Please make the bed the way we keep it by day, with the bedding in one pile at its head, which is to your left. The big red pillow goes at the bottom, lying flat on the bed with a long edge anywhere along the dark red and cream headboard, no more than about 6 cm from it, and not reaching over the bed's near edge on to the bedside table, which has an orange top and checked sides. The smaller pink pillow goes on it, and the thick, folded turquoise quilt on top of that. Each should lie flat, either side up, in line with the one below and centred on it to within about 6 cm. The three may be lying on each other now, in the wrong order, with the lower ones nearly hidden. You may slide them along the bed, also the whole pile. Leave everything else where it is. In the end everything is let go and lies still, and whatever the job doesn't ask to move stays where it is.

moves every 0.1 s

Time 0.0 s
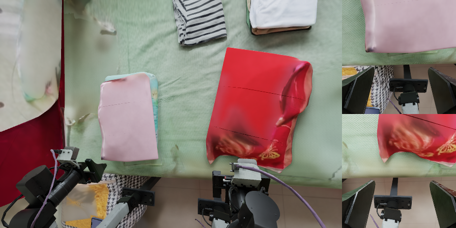C575 R519638204497585552600501504087 L379640203502588547600498500087

R509503507502502504500
R517507514504504508500
R535515531509509517489
R547521545513510524489
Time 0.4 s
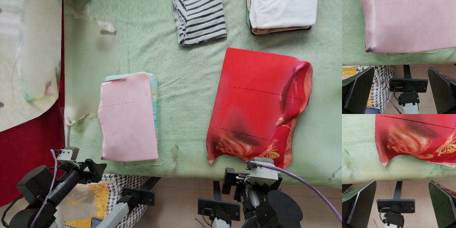C575 R527641207495584555599511493080 L379640203502588547600498500087

R554522557518511528485
R554520563522510530491
R554515563524509530487
R556512562525510530492
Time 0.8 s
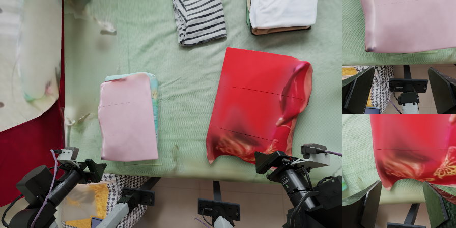C575 R549653222484572568589540479063 L379640203502588547600498500087

R563510557524510529495
R568507552523510527500
R575503548523510525500
R578499544523510523500
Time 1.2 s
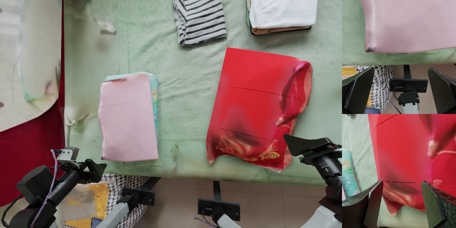C575 R573664236480554582571565474061 L379640203502588547600498500087

R579498541522509523500
R580500539521509523500
R578503537520509524500
R576506533518508524500
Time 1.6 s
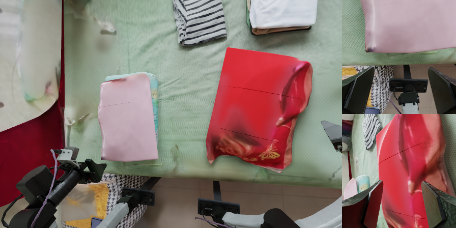C575 R602670248484534593553582479061 L379640203502588547600498500087

R560516526515507522500
R543526519513505519500
R515544508506501518500
R503551506505498510500
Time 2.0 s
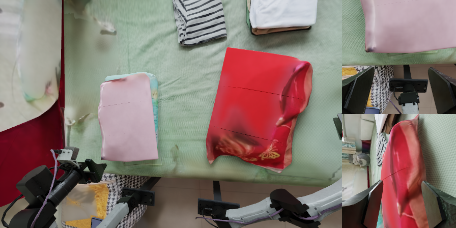C575 R616684254487523596536592483061 L379640203502588547600498500087

R495552503505497504500
R492555501505498501500
R494524501507498495500
R502488506511498487500
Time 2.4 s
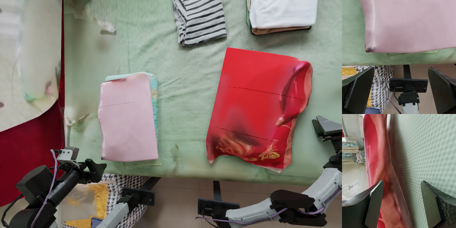C575 R613707252483522596527595483059 L379640203502588547600498500087

R504487506507500489500
R502488504504500492500
R501489504503500495500
R501490503502500496500
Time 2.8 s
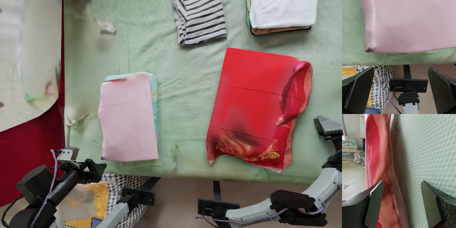C575 R614706253484520597531594486060 L379640203502588547600498500087

R500490503502500496500
R500490503502500496500
R500490503501499497500
R500490502
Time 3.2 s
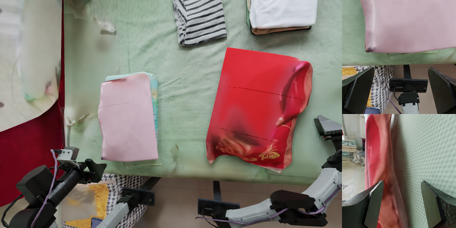C575 R614706253485519597532594487060 L379640203502588547600498500087

R499491502
R499491502
R499491502
R500491502
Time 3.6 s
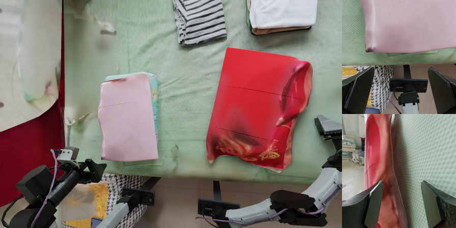C575 R614705253484519597534593487060 L379640203502588547600498500087

R500492501
R500496500
hold
hold
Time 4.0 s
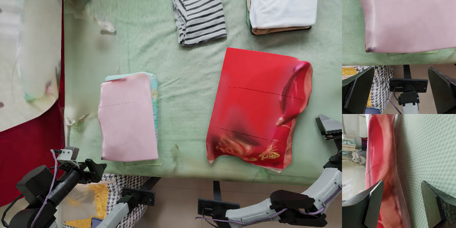C575 R614704253484519597534593487060 L379640203502588547600498500087

hold
R494501505501498500500
R488501510501497500500
R478501520501493500500
R470502528501490500500
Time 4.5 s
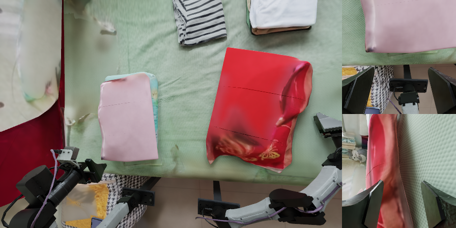C575 R611701257482519597536593489060 L379640203502588547600498500087

R466504527500490500500
R465520521499491503500
R457535511496491509500
R452530506497490510500
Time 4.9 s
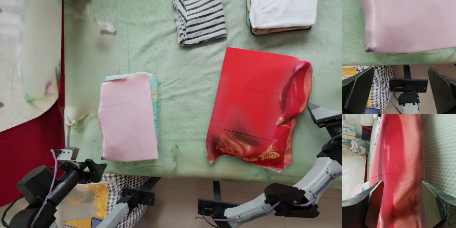C575 R602697266475517596541591495060 L379640203502588547600498500087

R441516504498487509500
R422510506498482512500
R413510507497480513500
R409512507497479513500
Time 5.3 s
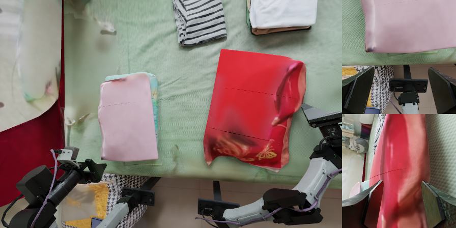C575 R594695266474516595544590497060 L379640203502588547600498500087

R412516505496480514500
R418520502495482514500
R425523499494484514500
R430524498493485515500
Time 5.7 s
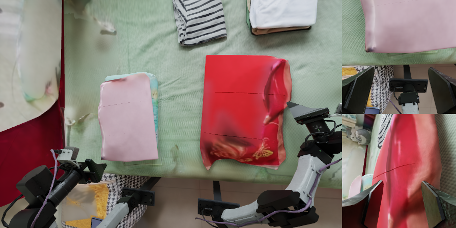C575 R581692268468514594546589502060 L379640203502588547600498500087

R437526497492486515500
R441527496491486516500
R447529496491486516500
R451530495490487516500
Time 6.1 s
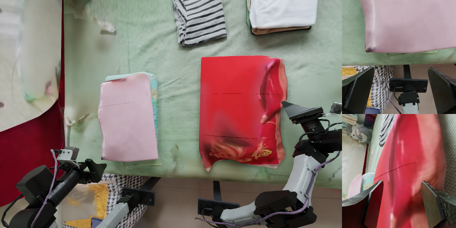C575 R577691269467513594547588504060 L379640203502588547600498500087

R454531495490487516500
R454531494490487516500
R454530495490487516500
R454530495490487516500
R454531495490487516500
R454530495490487516500
R461524495490489516500 L496500504502498496500
R467518495489490515500 L493500509504496492500
R478508496489493514500 L485499519510492483500
R488499496489496514500 L480500529514489476500
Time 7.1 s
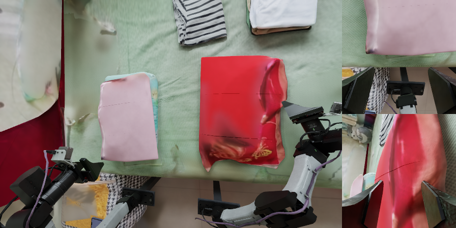C575 R576691269467515593544590501060 L375640204504586551599491507087

R497490497490498512500 L478501537517488470500
R508482498492501508500 L481501542519489466500
R506462496495502506516 L480500544521489465500
R500449493496502504516 L478497544523489465500
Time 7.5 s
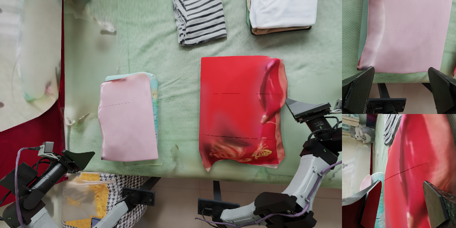C575 R576683269465519592539592496071 L366643214517574565590461520087

R482447492497501504521 L474497543524489465500
R471446493498501504512 L470497543524488465500
R447467495498500505507 L464498541525488465500
R425493498496498508500 L458499540525488465500
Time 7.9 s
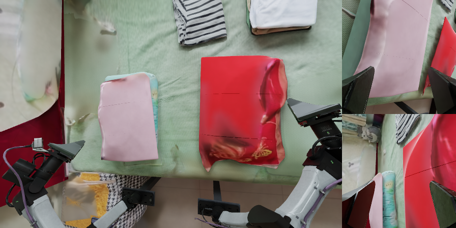C575 R565663266464518592539592497087 L355647225525554581567431525087

R412514501496498508500 L453499538526488466500
R413517505498499507500 L450498537526488467500
R418511505501500505500 L455503532525490470500
R422501506504501503500 L460506528523491474500
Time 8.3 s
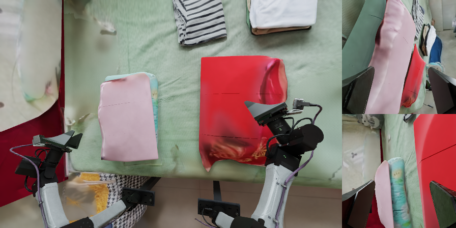C575 R532668266456521587532594494087 L341654235523530593536409520087

R422496506505502502500 L473519521519495481500
R421496506505502503500 L483528515516497487500
R420498506504502504500 L495537508512500494500
R421501507504503505500 L502543504510501498500
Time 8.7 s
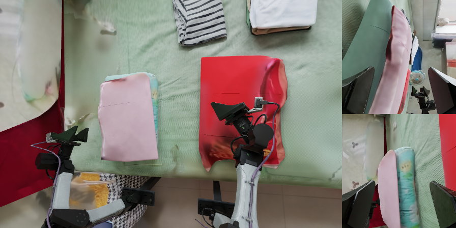C575 R501667266450518585531595498087 L337668240520517596519403514087

R422502507503504505500 L504533502508502501500
R422501507503504505500 L504523501507502502500
R423500507503504505500 L503507501506502503500
R423499507504504506500 L503500501505502503500
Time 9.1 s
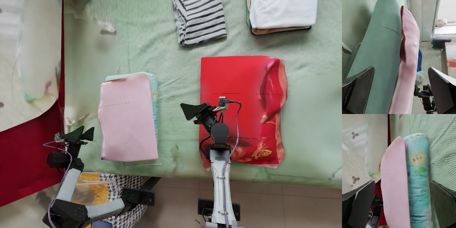C575 R471667266445516582529596500087 L337676241519513597520402510087

R428508508503505506500 L503500500503503502500
R432518510502506505500 L503503499502503500500
R442533514500507504500 L503504499
R451540517500508503500 L504504499
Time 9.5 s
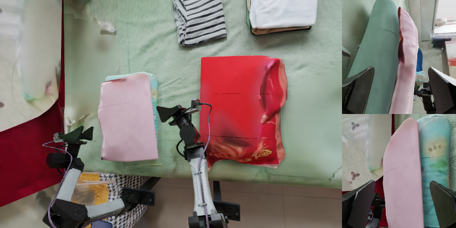C575 R445670264443515581528596502087 L337675241520512597521403507087

R468533517501508503500 L504505499
R481523516502508503500 L503504499
R494511516503507504500 L502502499
R500506515503507504500
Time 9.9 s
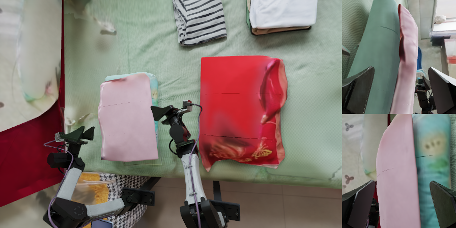C575 R437676266446515583528596501087 L338676241522511597521402506087

R502507513503505504500
R501510511501504503500
R500511509501503503500
R500512509501503503500
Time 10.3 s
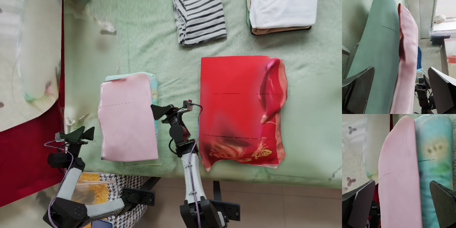C575 R438676267447514584527596501087 L338676241522511597520402506087

R500511507500502502500
R500505505
R500498502
R500494502
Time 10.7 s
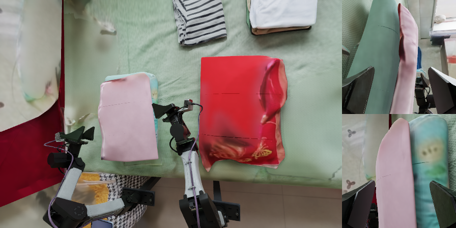C575 R438678268449513585526597501087 L338676241522511597520402506087

R500497501
hold
R501502499
R501502499
R501503499
R501503499
R501503499
R501503499
R500503499
R500503499
R500502499
R500502499
R501502499
R501502499
R500502499
R494505495499499500500 L506500502499501500500
R487507491499497500500 L512499504499502500500
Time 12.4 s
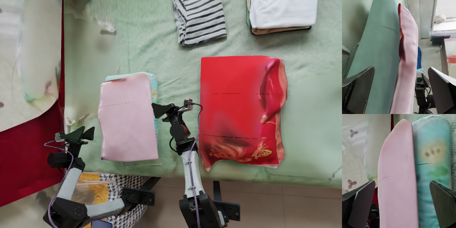C575 R437677269448512585525597502087 L338676241522511597520402507087

R478510486499495500500 L520498507499504500500
R470513481500494500500 L528496511500506501500
R469513480500494500500 L532495513500507501500
R472512481500494500500 L532493512501507502500
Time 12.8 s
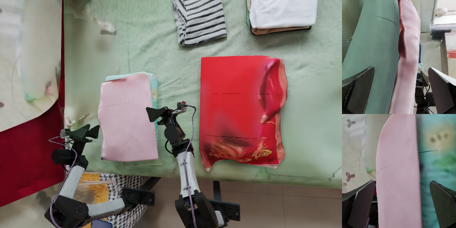C575 R429679264443513581525597503087 L347678243529512595519402507087

R476508483500495500500 L530492512501507502500
R478505485501496500500 L530492512502507502500
R471504479500493501500 L535491511502509502500
R465504474500491501500 L541491511502511501500
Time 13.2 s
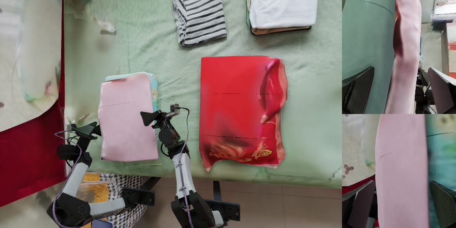C575 R421680259438513577525597504087 L356678247537513592519402506087

R471502477500491501491 L534490506502510501491
R478500483501493501491 L525488502502508500491
R489495492501496502482 L525485502502508500482
R490490493502496503482 L524483501503509500482
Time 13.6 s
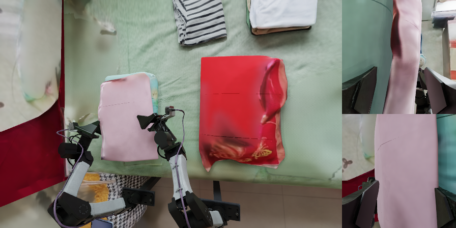C575 R416680255435513575525597505069 L358679248538513592520402505070

R491482493503496504482 L523477501504509501482
R491472495505496505482 L522470500504509501482
R491456495507496506482 L522460500505509502482
R490440494509496507482 L521451500507509503482
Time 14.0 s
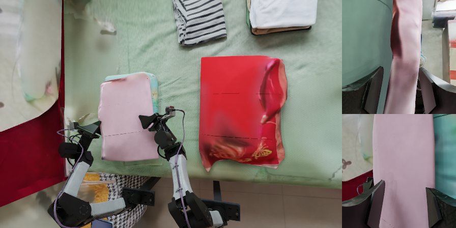C575 R417681255436514575526597504055 L359678247539514591519402507056

R490422493509496507482 L520436501508509503482
R489404492510495507491 L519424501508509504482
R490389492510495507491 L520413501509509504482
R491381490511495508491 L521408499509509505482
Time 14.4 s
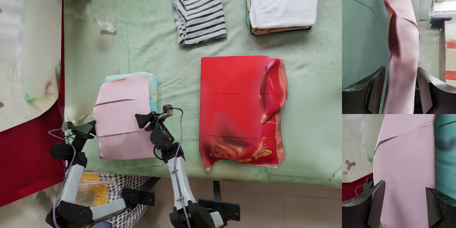C575 R416670256436516575526596502054 L359667248539514591518402507051

R492391488511495508490 L522419498509509505482
R492404487510495508490 L522432496508509505491
R493422486510495508490 L523451496508509505491
R493433487510496508490 L523461496508509505491
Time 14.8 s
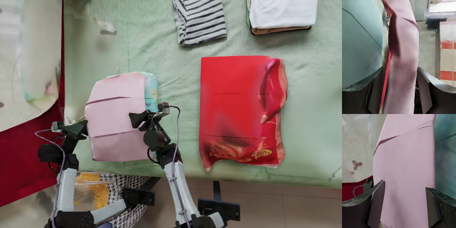C575 R416659257436517575528596502054 L359656248539513591517402507051

R493436486510496509490 L523463496509509506490
R492436487511496510490 L523462496509509507490
R492435487511496510490 L522462496510509507490
R492435487512496510490 L522461497510509507490
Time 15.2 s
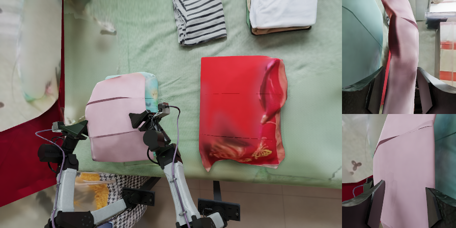C575 R416658257436518575528596501054 L359656248539514591516402508051

R492437488512496510490 L522462497510509507490
R492440488511496510490 L521465497510509507490
R492442488511496510490 L521468497509509507490
R492443488511496510490 L521469497509509507490
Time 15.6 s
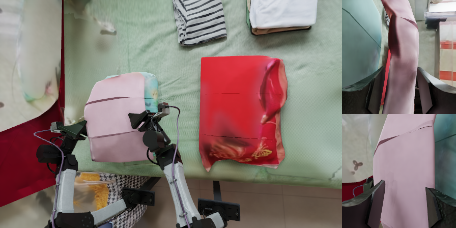C575 R416657256436517575528596502054 L359655248539513591517402507051

R492443488511496510490 L521468497509509507490
R492446489510496509490 L520472497509509506490
R491451490510495509490 L519478498508508506490
R490455490509495508490 L519483498507509505490
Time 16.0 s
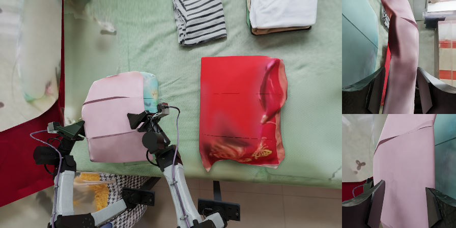C575 R417654256436515575527596504054 L359651248539512591518402506051

R490456490509495508490 L519483498507509505490
R490456490509495508490 L519483498507509505490
R490456489509495508490 L519483498507509505490
R490456489509495508490 L519483498507509505490
R498455490509496508490 L526481499507509505490
R505453490509496508490 L533479500507509505490
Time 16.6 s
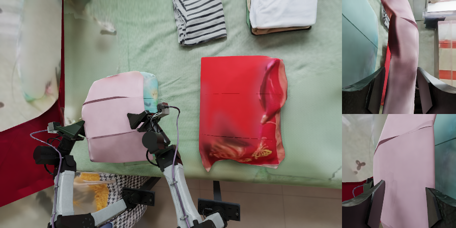C575 R417654257436515575527596503054 L360651248539512591517402506051

R526453491509498508490 L553477502507511505490
R543455490509499508490 L570477503508512506490
R562463489509500507490 L588482504507513505490
R570470490508500506490 L596489504507513505490
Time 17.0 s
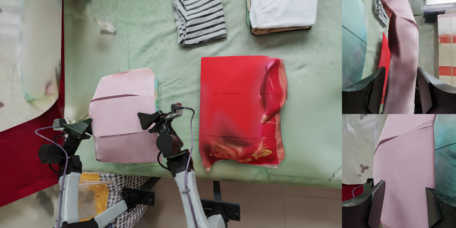C575 R435650257440514579527596503054 L377647251543512590518402504051

R572476492508500505490 L599492504508513504490
R571479492509499505490 L598492503508512504490
R570480492509499505490 L597490503509512504490
R570480492509499504490 L597488502510512504490
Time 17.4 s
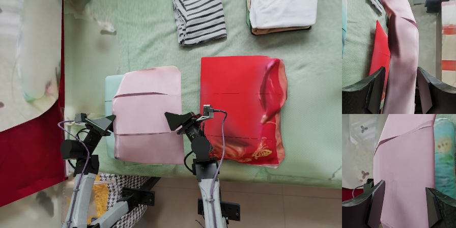C575 R463650257445515582526596500054 L406647254549512586519402504051

R569481492509499503490 L597487501510512503490
R569484492508499503490 L597488500510512502490
R569488492507499502490 L597489501509512501490
R570492493506500502490 L598491502509513501490
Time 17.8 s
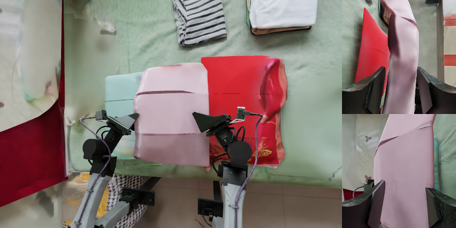C575 R490649256449512585525597502054 L433646256552510585520402500051

R571499494505500501490 L599495505508514500490
R570505497504499501490 L599500505508513500490
R569514500502497501490 L598506504506512499490
R567521504501496501490 L597511504505510499490
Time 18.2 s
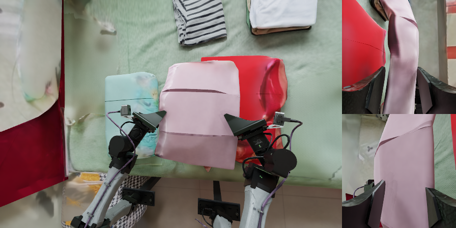C575 R518651255455510589525597502054 L460648258558509581520402497051

R567522505501495501490 L598512503506510498490
R568522504502495500490 L599511501506510497490
R569521504502495500490 L600510500506510497490
R569523503501496501490 L600511498506510497490
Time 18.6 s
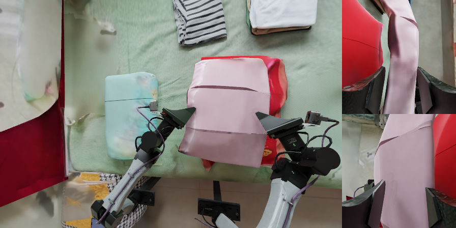C575 R545657256457508590525597503054 L487653261560508579520402495051

R559531502499495501490 L591520496504510497490
R549540501498495501490 L581529494503509497490
R524555500497494502490 L556545493502508497490
R505565499497494503490 L537557491502508498490
